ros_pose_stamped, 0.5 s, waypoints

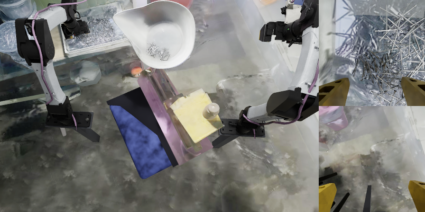R 279 -449 304, 45 -1 -89, -2 -100 0, 94. L 446 422 49, 28 13 -95, 40 -91 0, 67. Camera -262 -20 969, 34 1 -94, 5 -100 1
right_pose: {position: {x: 0.2792, y: -0.4488, z: 0.3037}, orientation: {x: 0.973, y: -0.008, z: 0.232, w: 0.002}}
right_gripper: {position: 0.0944}
left_pose: {position: {x: 0.4462, y: 0.4220, z: 0.0490}, orientation: {x: -0.966, y: -0.204, z: -0.154, w: 0.032}}
left_gripper: {position: 0.0673}

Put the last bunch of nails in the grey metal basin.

right_pose: {position: {x: 0.2791, y: -0.4488, z: 0.3037}, orientation: {x: 0.973, y: -0.008, z: 0.232, w: 0.002}}
left_pose: {position: {x: 0.4498, y: 0.4257, z: 0.0179}, orientation: {x: -0.963, y: -0.219, z: -0.154, w: 0.038}}
left_gripper: {position: 0.0681}
